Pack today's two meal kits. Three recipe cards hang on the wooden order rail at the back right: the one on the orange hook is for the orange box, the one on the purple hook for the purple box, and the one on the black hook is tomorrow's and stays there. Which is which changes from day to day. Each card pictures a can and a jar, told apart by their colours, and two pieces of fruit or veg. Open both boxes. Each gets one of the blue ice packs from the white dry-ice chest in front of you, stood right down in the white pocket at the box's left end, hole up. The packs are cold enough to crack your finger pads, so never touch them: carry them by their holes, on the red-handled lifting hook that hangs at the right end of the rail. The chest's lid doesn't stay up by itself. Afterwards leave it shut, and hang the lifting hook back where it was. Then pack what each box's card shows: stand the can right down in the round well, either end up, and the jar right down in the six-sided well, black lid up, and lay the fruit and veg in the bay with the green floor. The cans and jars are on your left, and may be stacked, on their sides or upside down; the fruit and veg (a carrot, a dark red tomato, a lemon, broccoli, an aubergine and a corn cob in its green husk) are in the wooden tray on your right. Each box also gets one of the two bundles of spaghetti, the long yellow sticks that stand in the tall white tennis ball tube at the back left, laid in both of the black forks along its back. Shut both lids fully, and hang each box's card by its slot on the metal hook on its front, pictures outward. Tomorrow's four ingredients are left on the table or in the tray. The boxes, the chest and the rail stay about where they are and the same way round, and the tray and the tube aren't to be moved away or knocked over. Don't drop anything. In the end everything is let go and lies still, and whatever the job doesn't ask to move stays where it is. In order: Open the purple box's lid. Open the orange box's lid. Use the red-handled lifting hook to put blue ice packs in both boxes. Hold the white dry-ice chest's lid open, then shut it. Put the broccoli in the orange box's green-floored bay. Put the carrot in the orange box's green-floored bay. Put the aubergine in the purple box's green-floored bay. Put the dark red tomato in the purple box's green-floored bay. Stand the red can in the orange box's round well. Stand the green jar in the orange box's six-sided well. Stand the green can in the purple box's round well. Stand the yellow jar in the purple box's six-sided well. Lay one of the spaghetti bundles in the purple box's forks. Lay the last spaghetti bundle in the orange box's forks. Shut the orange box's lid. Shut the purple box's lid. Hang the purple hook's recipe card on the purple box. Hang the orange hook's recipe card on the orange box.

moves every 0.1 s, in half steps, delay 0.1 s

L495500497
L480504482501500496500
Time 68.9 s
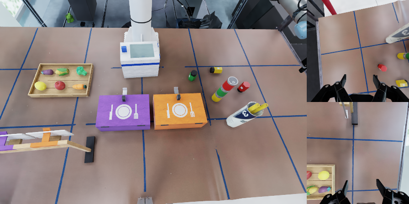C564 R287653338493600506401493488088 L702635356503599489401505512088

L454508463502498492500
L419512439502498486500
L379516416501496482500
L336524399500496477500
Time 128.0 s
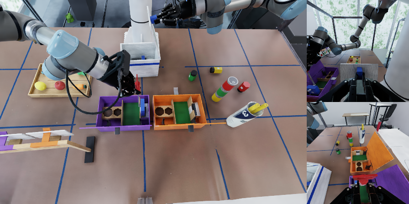C564 R495631322564577501502500400020 L509610408406534491490500600019

R505508503
R503508503
R503508503
R503510503
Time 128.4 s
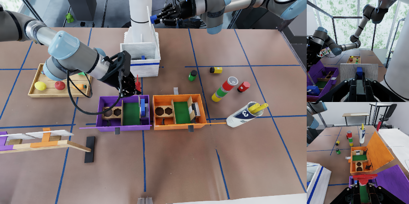C564 R495632322564577501502500400020 L509610408406534491490500600019

R503510503
R503510503
R501510502
R501510502
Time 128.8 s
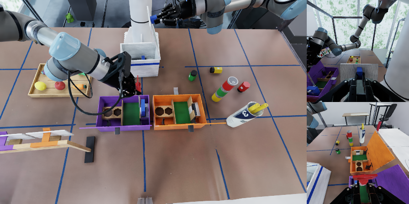C564 R495633322564577501502500400020 L509610408406534491490500600019

R501510502
R501510502
R501512502
R501512504
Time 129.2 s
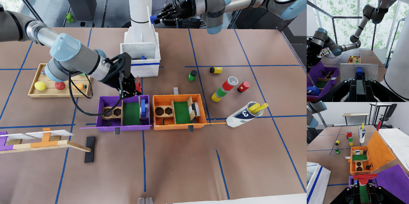C564 R495633322564577501502500400020 L509610408406534491490500600019

R501512504
R501512504
R499512504
R499510502
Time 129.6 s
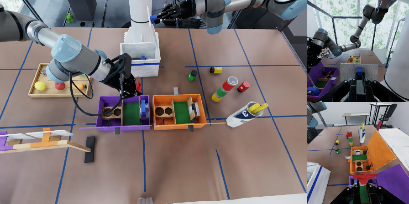C564 R495634323564577501502500400020 L509610408406534491490500600019

R499510502
R499512502
R499512502
R499512504
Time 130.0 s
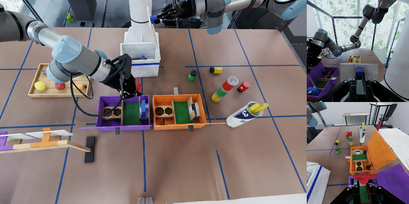C564 R495635322564577501502500400020 L509610408406534491490500600019

R499512504
R499512504
R499514504
R499514502
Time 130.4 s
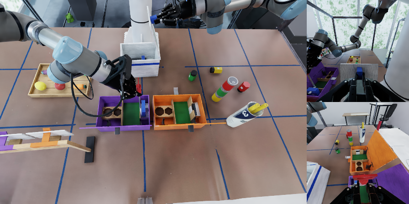C564 R496636323564577501502500400020 L509610408406534491490500600019

R499514502
R498514501
R497514503
R499512504
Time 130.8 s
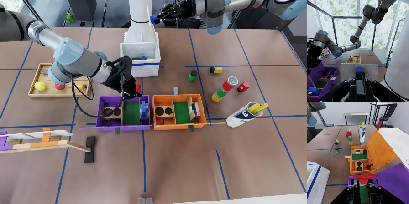C564 R496637322564577501502500400020 L509610408406534491490500600019

R499514504
R499512504
R499514502
R499514502
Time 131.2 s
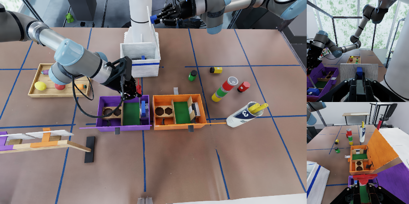C564 R496638323564577501502500400020 L509610408406534491490500600019

R499514502
R499512504
R499512504
R499512504
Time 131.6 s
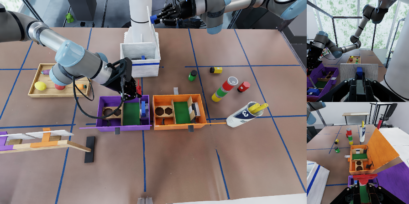C564 R496639322564577501502500400020 L509610408406534491490500600019

R497514503
R497514503
R498514501
R499514502
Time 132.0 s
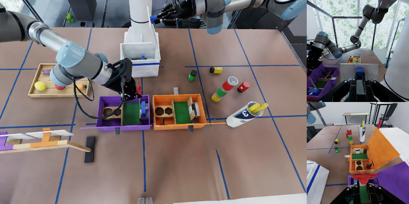C564 R495640323564577501502500400020 L509610408406534491490500600019

R499514502
R499512504
R499512504
R499512504
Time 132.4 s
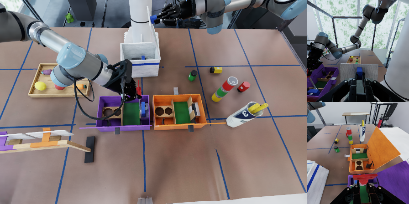C564 R495641322564577501502500400020 L509610408406534491490500600019

R499514504
R499514504
R499514504
R499514502
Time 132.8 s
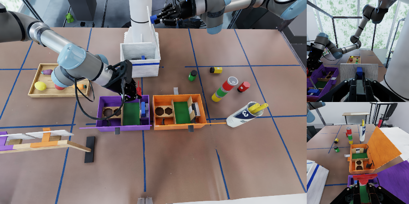C564 R496642323564577501502500400020 L509610408406534491490500600019

R498512501
R498510501
R499508504
R499506504
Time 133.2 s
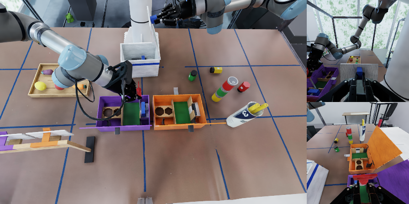C564 R495643322564577501502500400020 L509610408406534491490500600019

R499506504
R499506504
R499504502
hold
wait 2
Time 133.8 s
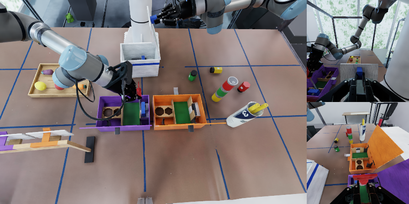C564 R495644323564577501502500400020 L509610408406534491490500600019

hold
R494498498
R488498499
R482500499
R478498498
R470496496
R464496497
R464496497
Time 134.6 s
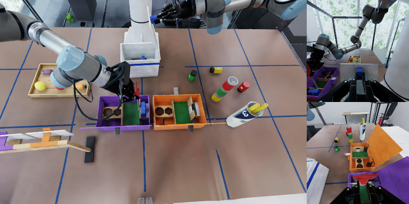C564 R493644323564577502502500400020 L509610408406534491490500600019

R460496496
R458496495
R462496496
R470490496
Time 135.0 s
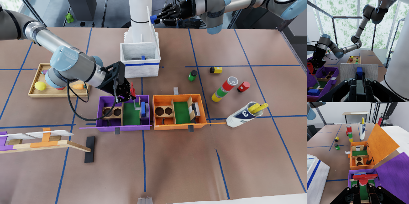C564 R488644323564577502502500400020 L509610408406534491490500600019

R478484498
R484478498
R488474497
R492442498
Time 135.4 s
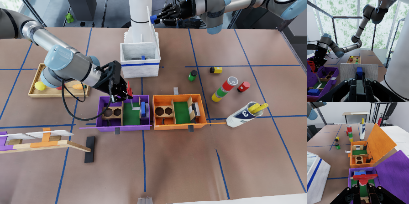C564 R485643323564577502502500400020 L509610408406534491490500600019

R494410498
R496382499
R499362498
R500366506
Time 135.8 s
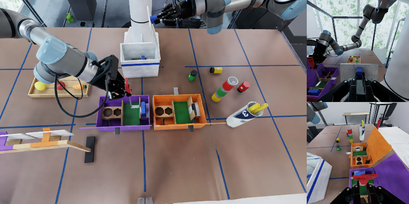C564 R484635322564577502502500400020 L509610408406534491490500600019

R500376515
R501382535
R500386554
R500384570
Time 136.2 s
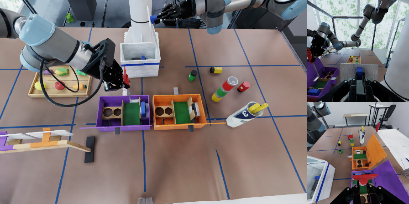C564 R484620324564577502502500400020 L509610408406534491490500600019

R497384580
R496386584
R495386588
R495412567
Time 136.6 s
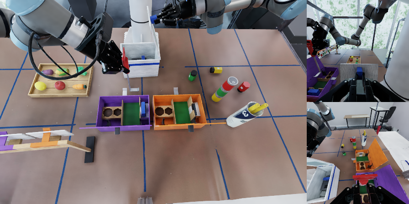C564 R484606333564577502502500400020 L509610408406534491490500600019

R496440545
R495464526
R497482512
R498490506
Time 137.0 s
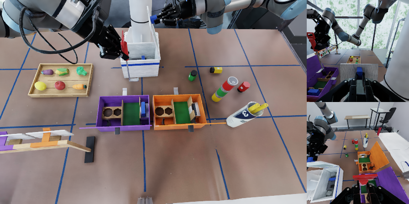C564 R484598340564577502502500400020 L509610408406534491490500600019

R499494502
R500496500
hold
R504508518
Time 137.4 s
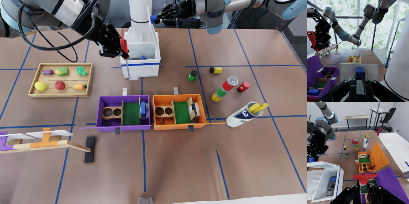C564 R484597340564577501502500400020 L509610408406534491490500600019

R515534568499498502490
R525564641499496502490
R527588718501494502490
R522574692
R509570734502494501490
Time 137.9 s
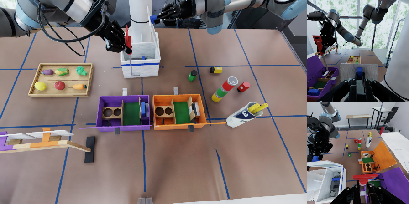C564 R486603354564577502504500400020 L509610408406534491490500600019

R493552755500494500490
R489536706
R475520713
R466504690501496498490
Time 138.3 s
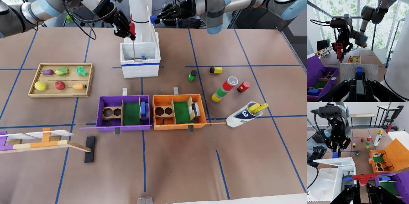C564 R487610382563577504506500400020 L509610408406534491490500600019

R467496657
R473494611
R482496568
R491498535
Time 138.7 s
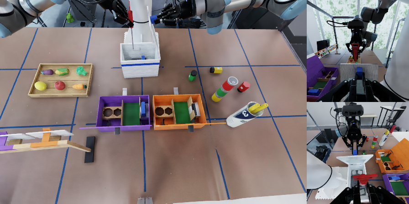C564 R483610401564577505507500400020 L509610408406534491490500600019

R495500517
R500502508
R501502504
hold
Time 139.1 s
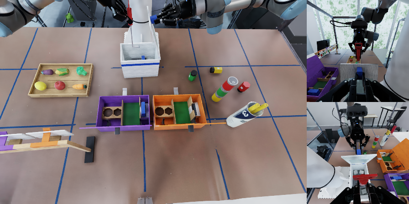C564 R482610404564577505508500400020 L509610408406534491490500600019

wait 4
R500512500
R500524500
R502528501
R502536501
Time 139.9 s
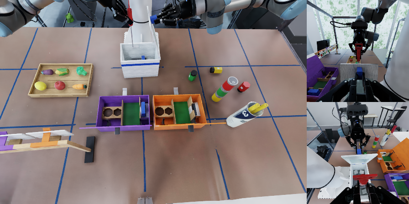C564 R482611404564577505508500400020 L509610408406534491490500600019

R502542501
R501546502
R499540502
R499542502
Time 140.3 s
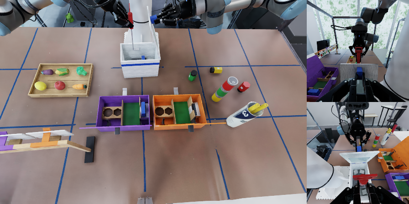C564 R483616405564577505508500400020 L509610408406534491490500600019

R500542500
R500544500
R500548500
R500548500
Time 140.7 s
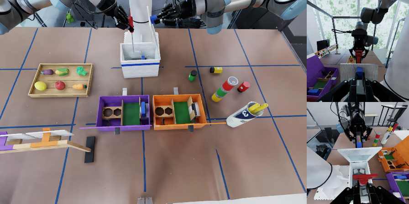C564 R483621405564577505508500400020 L509610408406534491490500600019

R500550500
R498550499
R498540499
R498540499
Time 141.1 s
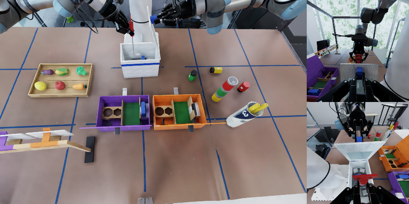C564 R483627405564577505508500400020 L509610408406534491490500600019

R500540500
R500544500
R500546500
R500548500
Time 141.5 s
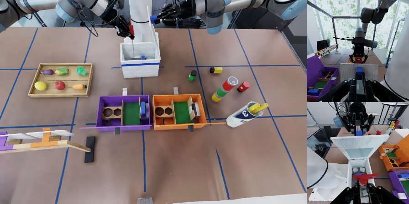C564 R483631405564577505508500400020 L509610408406534491490500600019

R500550500
R500550500
R500540500
R498532499
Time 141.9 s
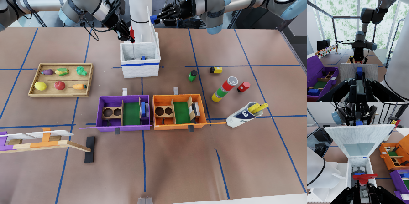C564 R483637405564577505508500400020 L509610408406534491490500600019

R498526501
R498524501
R499522502
R508516502
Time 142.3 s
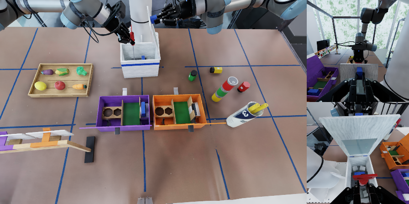C564 R483641405564577505508500400020 L509610408406534491490500600019

R516512502
R526506503
R538500504
R536500503
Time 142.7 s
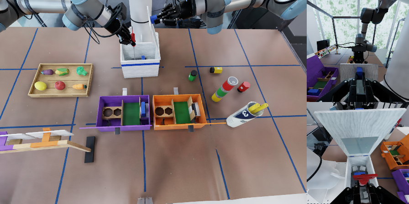C564 R484643405564577505508500400020 L509610408406534491490500600019

R540498504
R543498503
R538498504
R532496502
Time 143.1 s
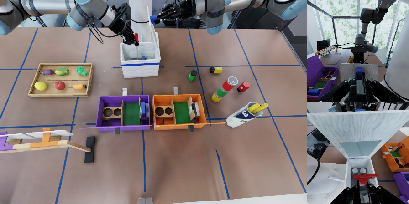C564 R489642405564577505508500400020 L509610408406534491490500600019

R526496503
R518492501
R512486501
R508482500
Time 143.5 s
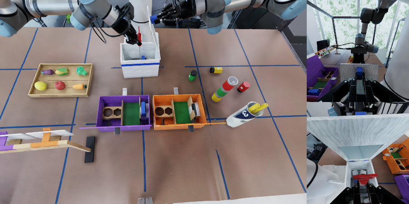C564 R492642406564577505508500400020 L509610408406534491490500600019

R504480501
R504476501
R502476501
R500460500
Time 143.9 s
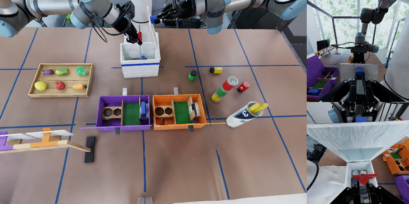C564 R493640406564577505508500400020 L509610408406534491490500600019

R501446498
R501434498
R501426498
R501406498
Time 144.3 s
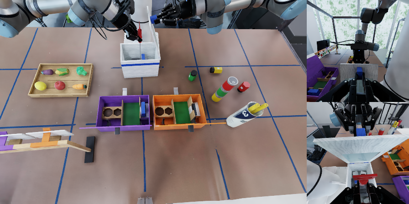C564 R493635406564577505508500400020 L509610408406534491490500600019

R500388500
R500372500
R500362500
R500358500
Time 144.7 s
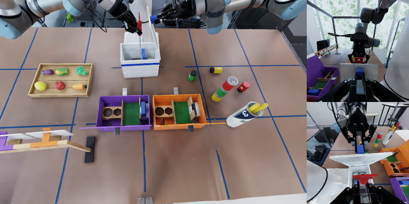C564 R493623406564577505508500400020 L509610408406534491490500600019

R500356500
R498364499
R498374499
R498400499
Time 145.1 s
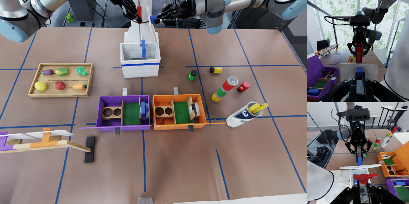C564 R493606406564577505508500400020 L509610408406534491490500600019

R498422499
R498450499
R500468500
R500482500
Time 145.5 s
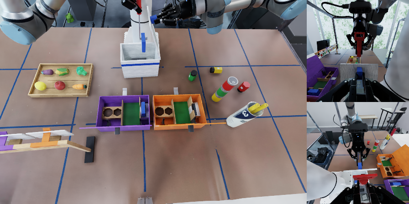C564 R493597406564577505508500400020 L509610408406534491490500600019

R500490500
R500492500
R500494500
R500496500
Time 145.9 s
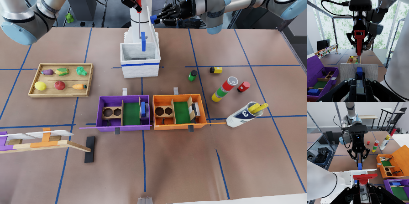C564 R493595406564577505508500400020 L509610408406534491490500600019

hold
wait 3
R508504484
R528512439
R548518372
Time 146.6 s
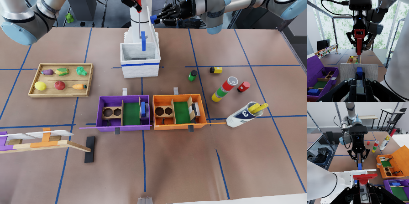C564 R493595405564577505508500400020 L509610408406534491490500600019

R561518301
R554508247
R540502287
R521488286
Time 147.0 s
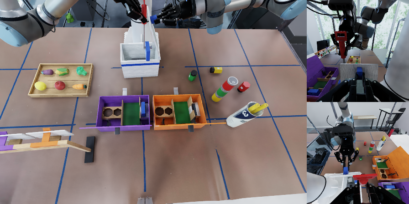C564 R500597386564577505508500400020 L509610408406534491490500600019

R507482326
R500484376
R498488421
R497494456
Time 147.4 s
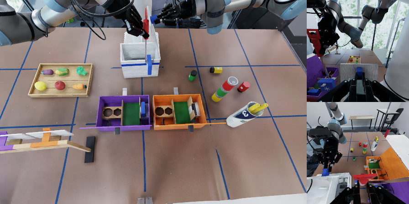C564 R501595364564577505508500400020 L509610408406534491490500600019

R499498479
R499500489
R501500496
R500502500
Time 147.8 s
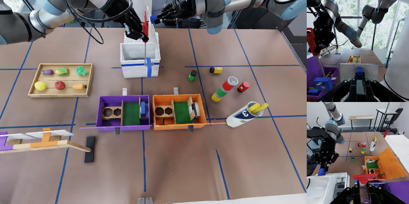C564 R501595360564577505508500400020 L509610408406534491490500600019

hold
hold
hold
hold
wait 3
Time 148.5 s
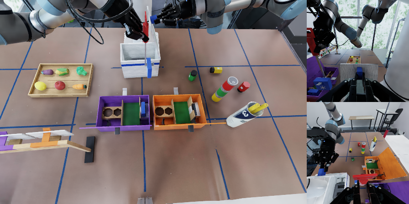C564 R501595360564577505508500400020 L509610408406534491490500600019

R505504495
R525510482
R555522463502502501490
R592534442
R628544422500504500490
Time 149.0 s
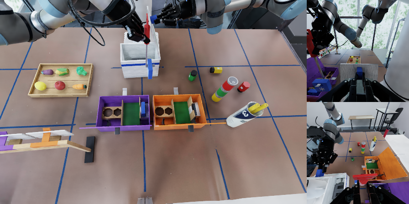C564 R504596358564577505507500400020 L509610408406534491490500600019

R659554408
R682560397
R697562395
R708562396500504500490
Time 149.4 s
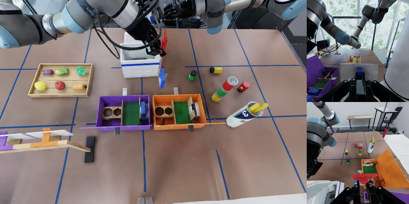C564 R521603348564577504506501400020 L509610408406534491490500600019

R708558402
R701552412
R686544423501504498490
R668536437
